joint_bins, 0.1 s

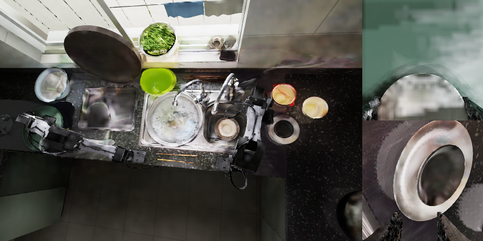R joints -12 90 59 -60 37 -1, 231 -463 97, -13 -59 -80, -15 -78 60, 31. L joints 74 118 98 -40 -2 -4, 139 806 101, 11 48 -87, 98 -22 1, 67. Camera -6 -211 1155, 20 19 -96, 9 -98 -17

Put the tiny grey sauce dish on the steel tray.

128 128 128 128 128 128 81 127 123 132 115 130 130 168
